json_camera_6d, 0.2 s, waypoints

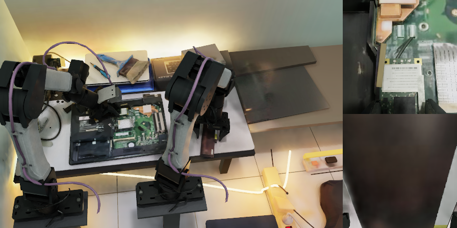R 128 77 1097, -4 78 63, 99 11 -7, 69. L -196 -10 1131, 69 34 64, 14 80 -58, 29. Camera 952, 0 -59 -81
{"right": {"position": [0.128, 0.077, 1.097], "rotation": [0.125, -0.621, 0.774, 0.991, 0.110, -0.072], "gripper": 0.069}, "left": {"position": [-0.196, -0.010, 1.131], "rotation": [0.713, -0.490, -0.501, 0.141, 0.801, -0.582], "gripper": 0.029}}

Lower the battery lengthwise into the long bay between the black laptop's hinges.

{"right": {"position": [0.128, 0.077, 1.097], "rotation": [0.126, -0.622, 0.773, 0.991, 0.110, -0.072], "gripper": 0.029}, "left": {"position": [-0.196, -0.010, 1.131], "rotation": [0.713, -0.490, -0.501, 0.141, 0.801, -0.583], "gripper": 0.041}}
